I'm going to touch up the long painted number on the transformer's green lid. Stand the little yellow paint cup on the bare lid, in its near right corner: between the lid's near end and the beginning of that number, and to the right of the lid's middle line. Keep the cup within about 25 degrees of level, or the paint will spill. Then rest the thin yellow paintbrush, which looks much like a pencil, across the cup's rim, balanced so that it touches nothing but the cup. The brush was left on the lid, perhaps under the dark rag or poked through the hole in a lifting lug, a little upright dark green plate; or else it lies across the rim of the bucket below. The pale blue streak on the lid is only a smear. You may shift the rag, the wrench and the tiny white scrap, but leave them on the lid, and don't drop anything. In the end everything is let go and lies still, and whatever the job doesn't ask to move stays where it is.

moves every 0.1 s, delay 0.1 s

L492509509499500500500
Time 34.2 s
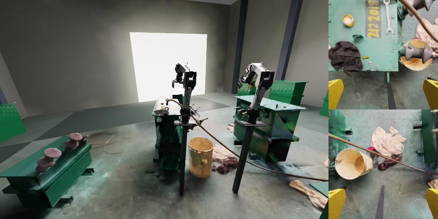C517 R722543573501589546600500498094 L545540576501588548600500498094

L485517519497500500500
L472532534495500500500
L466542543493501499500
L463547546493502499494
L463547547493503498494
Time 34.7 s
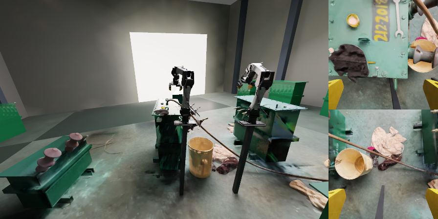C517 R722543573501589546600500498094 L535551588499590543600501500093

L463544547494503498495
L462539550496503499500
L461533554498503500500
L460532554499503500500
L459534554498502500495
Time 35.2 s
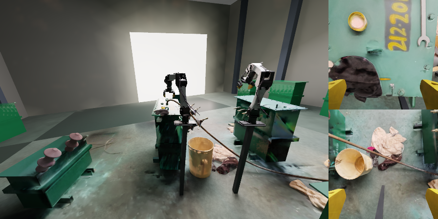C517 R722543573501589546600500498094 L517575609501596529600499499087

L459537552497502500495
L466545546498501500500
L472552542499501501500
L482546530
L488537523
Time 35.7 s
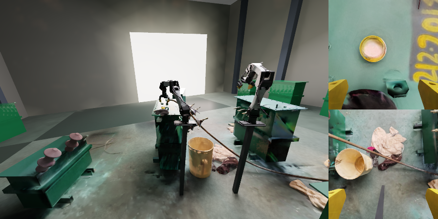C517 R722543573501589546600500498094 L505598627503597522600498498082

L493516514
L496503508
L497500505
L497500505
L497500505
L497500505
L498500504
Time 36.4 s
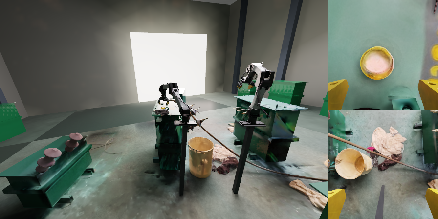C517 R722543573501589546600500498094 L504602629502597524600499498082

L498500504
L499499503
L499500501
hold
hold
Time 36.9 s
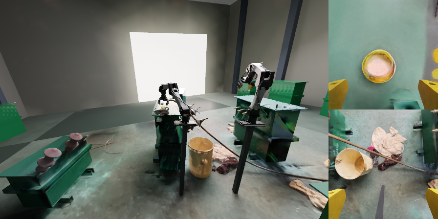C517 R722543573501589546600500498094 L503602630501597525600499498082

hold
hold
L499510501
L497520504
L498527502
L500534499496500498500
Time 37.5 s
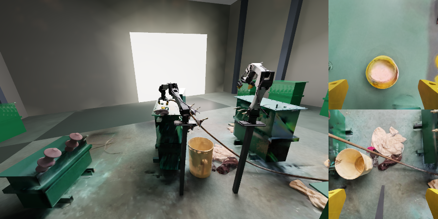C517 R722543573501589546600500498094 L502603633500596528600501498082

L500530496495500498500
L500524497496500498500
L500518497
L499514498
L500509498
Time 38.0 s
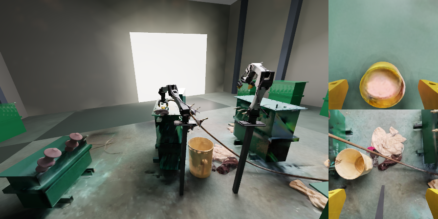C517 R722543573501589546600500498094 L502611633501597526600500497082

L500509496
L500509496
L500509496
L500508496
L500508496
L500507496
L501506497
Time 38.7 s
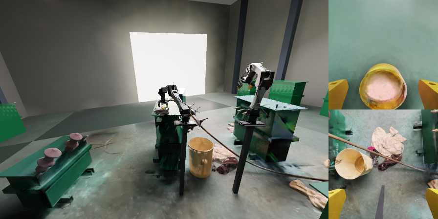C517 R722543573501589546600500498094 L501612633501597526600500497082

L501504498
L501502499
hold
hold
hold
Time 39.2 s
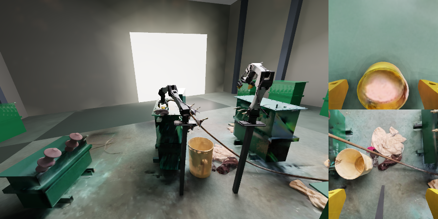C517 R722543573501589546600500498094 L502613632501597524600499498082

hold
L500499500501500500460
L500499500501500500460
L501497500500500500482
L500496500500500500492
L500496500501500500492
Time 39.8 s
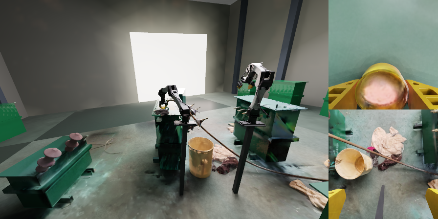C517 R722543573501589546600500498094 L502614633501597524600499498051

L500496501501500500492
L500481500502500500490
L500466500503500501490
L505442496506500502490
L509420496510500504490
L526423481511500504490
L544439465508500503490
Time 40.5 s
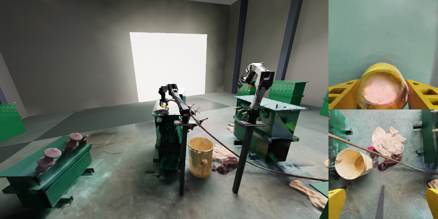C517 R722543573501589546600500498094 L503606628502597523600498498051

L557464454504500501490
L563482452
L562491451500499500490
L557490450500497501490
L548500457501496502490
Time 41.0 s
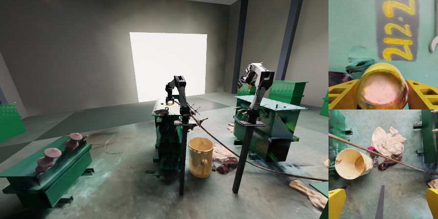C517 R722543573501589546600500498094 L526597607503597524600498495051

L541512465502496502490
L527526477501496502490
L516533484500496501490
L507527494502496502490
L503521498502497502490
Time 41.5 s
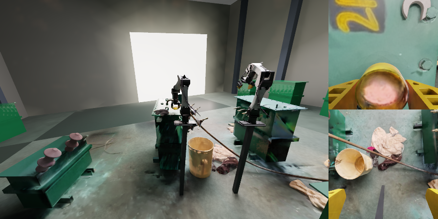C517 R722543573501589546600500498094 L540608593503597524600498496051

L502515501
L502514501
L502513500
L503511500
L503507501
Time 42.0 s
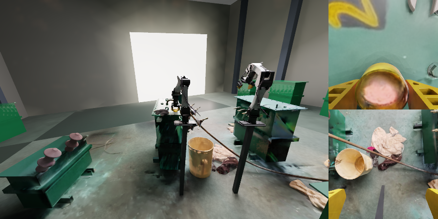C517 R722543573501589546600500498094 L540613593502597525600499497051

L502504502
L502503501
L502503501
L502503501
L502503501
L502502501
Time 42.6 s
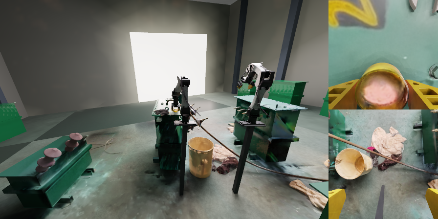C517 R722543573501589546600500498094 L540614594502597525600499497051

L501502500
hold
hold
hold
hold
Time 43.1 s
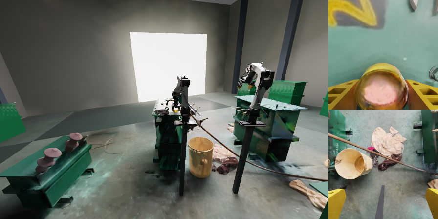C517 R722543573501589546600500498094 L540614594501597525600500498051

L501500500500500500531
L500500500500500500531
L500487500500500500518
L500473500
L497449502
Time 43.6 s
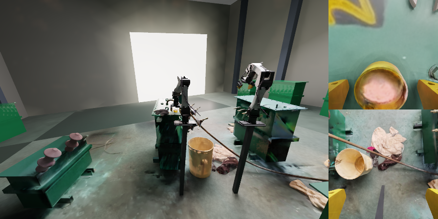C517 R722543573501589546600500498094 L541615590502598520600499498080

L493424512506500501500
L474417516509501502500
L457424511508501502500
L438452502504501501500
L431473497502503501500
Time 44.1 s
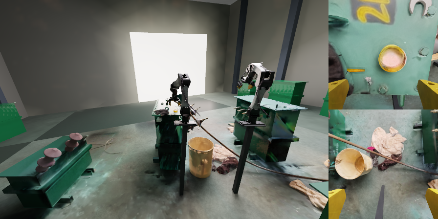C517 R722543573501589546600500498094 L530592591500598518600499502080

L430490495499506500495
L433499493497507499495
L445499495499508499500
L457495498501508500500
L477491502502507500500
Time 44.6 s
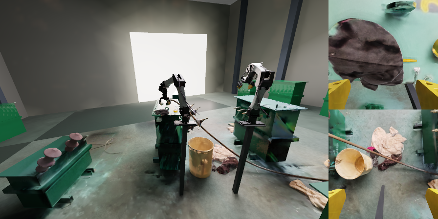C517 R722543573501589546600500498094 L504593587501599512600499502076

L489490504503506500500
L496490504503504500500
L497491503503503499500
L497491503503502499500
L497491503503502499500
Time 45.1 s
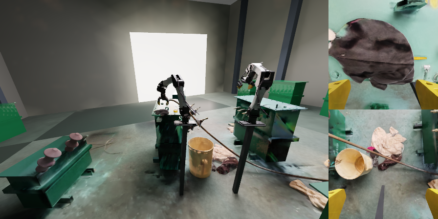C517 R722543573501589546600500498094 L502592587501599512600499498076

L497493503503501499500
L498496501
L499498500
hold
hold
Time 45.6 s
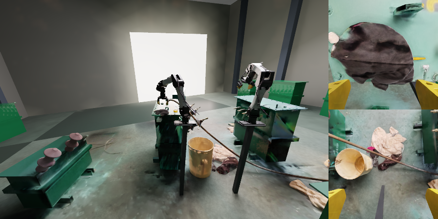C517 R722543573501589546600500498094 L501591588502599515600498497076

hold
hold
L499512500
L498525500
L498537499
L502546493496500498500
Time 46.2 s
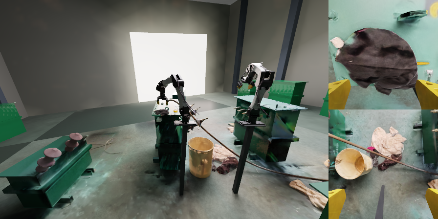C517 R722543573501589546600500498094 L500593590500598518600501497076

L503542492496500498500
L503535493497500498500
L502526493497500499500
L503523493497500499500
L503520494
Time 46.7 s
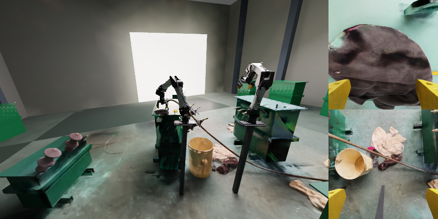C517 R722543573501589546600500498094 L499604589501599517600500497076

L503518494
L504515493
L504514493
L504513492497500498500
L504513493497500498500
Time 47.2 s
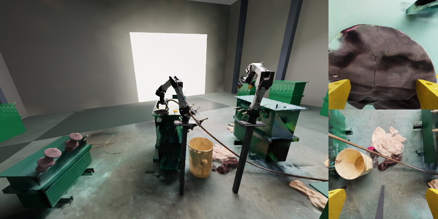C517 R722543573501589546600500498094 L499606590500598517600500497076

L504513493497500499500
L504513493497500499500
L504512493497500499500
L504510493497500499500
L503509494
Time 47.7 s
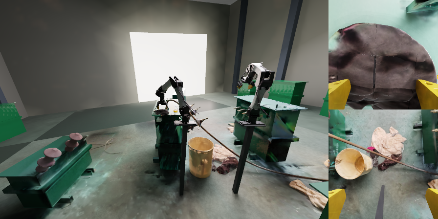C517 R722543573501589545600500498094 L499607589501598517600500497076

L503508495
L503507495
L503507495
L503507495
L503507495497500499460
L503507495497500499460
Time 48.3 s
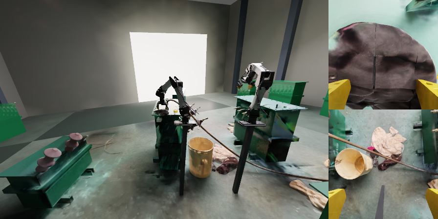C517 R722543573501589545600500498094 L500607589502598518600499497056

L502507495497500500460
L501506495497500500460
L501506495498500500461
L501506496498500500461
L502506495498500500461
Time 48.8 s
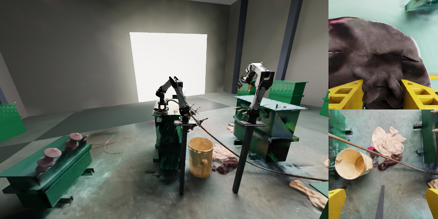C517 R722543573501589545600500498094 L500607589502599517600499497039

L505497495
L508489494
L511481494
L512472494
L510464499
L507456505503500503490
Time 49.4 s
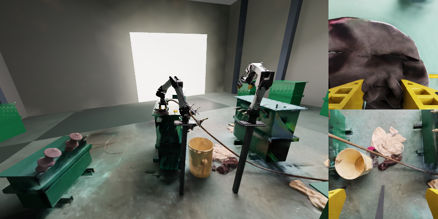C517 R722543573501589545600500498094 L502607585505599511600495497039

L502442515506499505490
L497430522509499507490
L494421527511499508490
L494418527511499507490
L495427524510499506490
